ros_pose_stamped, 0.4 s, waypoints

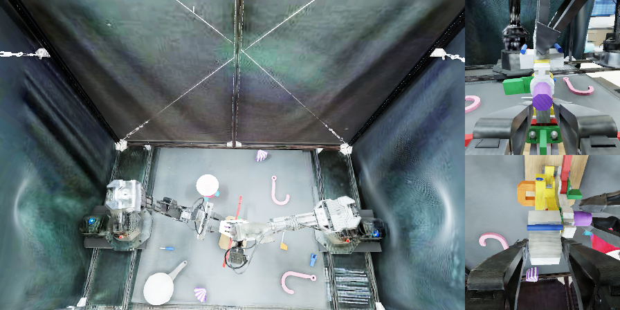R -22 -33 195, 22 -6 -97, 18 98 -2, 34. L -11 23 133, -22 -97 -1, -97 22 0, 19. Camera -219 16 1240, 44 -1 -90, 1 -100 1
right_pose: {position: {x: -0.0225, y: -0.0329, z: 0.1949}, orientation: {x: 0.086, y: 0.989, z: -0.022, w: 0.115}}
right_gripper: {position: 0.0337}
left_pose: {position: {x: -0.0110, y: 0.0227, z: 0.1335}, orientation: {x: 0.444, y: -0.556, z: 0.437, w: 0.550}}
left_gripper: {position: 0.0192}

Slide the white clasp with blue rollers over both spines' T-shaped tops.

right_pose: {position: {x: -0.0212, y: -0.0233, z: 0.1961}, orientation: {x: 0.112, y: 0.987, z: -0.025, w: 0.115}}
right_gripper: {position: 0.0000}
left_pose: {position: {x: -0.0093, y: 0.0208, z: 0.1344}, orientation: {x: 0.444, y: -0.555, z: 0.440, w: 0.549}}
left_gripper: {position: 0.0064}
